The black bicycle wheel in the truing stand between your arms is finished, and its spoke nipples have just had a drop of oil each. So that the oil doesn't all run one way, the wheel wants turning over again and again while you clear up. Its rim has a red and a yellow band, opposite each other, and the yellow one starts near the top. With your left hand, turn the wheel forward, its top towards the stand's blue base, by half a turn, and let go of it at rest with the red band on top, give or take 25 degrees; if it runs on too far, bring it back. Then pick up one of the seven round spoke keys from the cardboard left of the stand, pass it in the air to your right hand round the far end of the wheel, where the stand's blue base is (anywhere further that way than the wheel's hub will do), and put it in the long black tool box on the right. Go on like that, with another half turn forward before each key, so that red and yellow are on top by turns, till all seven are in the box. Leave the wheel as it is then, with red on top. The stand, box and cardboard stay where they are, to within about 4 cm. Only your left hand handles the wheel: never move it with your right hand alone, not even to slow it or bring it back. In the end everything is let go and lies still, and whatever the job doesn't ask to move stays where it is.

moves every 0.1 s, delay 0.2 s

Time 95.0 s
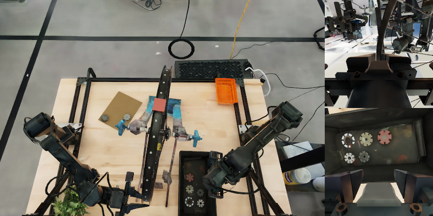C566 R550729269480597487520517596058 L489692243599502485515491598011

R518495553486534509500 L499459503482501503500
R513494555487532511500 L499444506475501504500
R504492556488527514500 L500433514469501505500
R497491556489524515500 L501431521468500505500
R489490555491518517500 L503432529467500506500
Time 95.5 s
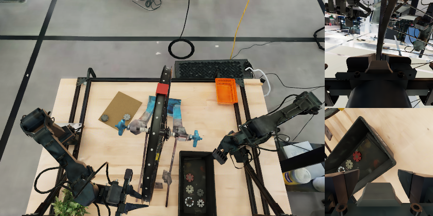C566 R558725296454588484563545563066 L489676244599502484516518597011

R484489553493513518500 L504435536467500506500
R480488552494510518500 L505441544467501505500
R478489551495510518500 L506446549468500505500
R477489551495510519500 L507453555468500506500
R477490550494509518500 L508459559468500506500
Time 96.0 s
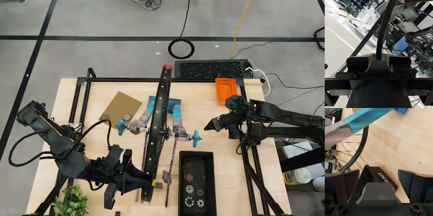C566 R549717326423563489556575536066 L492640262599500483511575566011

R478488550494509518500 L509469562468501506500
R478489550494509518500 L509474564468501505500
R478489551494509519500 L510485566469501506500
R478488551494509519500 L511492567469501506500
R478488550494509519500 L511501568469501506500
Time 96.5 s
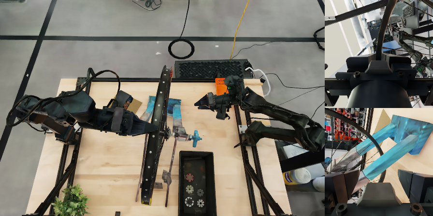C566 R538714349408539497538590519066 L497625291599500485503598519011

R478488550494509518500 L511508567469501506500
R476488549494509518500 L512519566469502507500
R473487548494508518500 L512525564468502507500
R467491537495506513500 L511533560468502507500
R463494527497504508500 L512541557468502507500
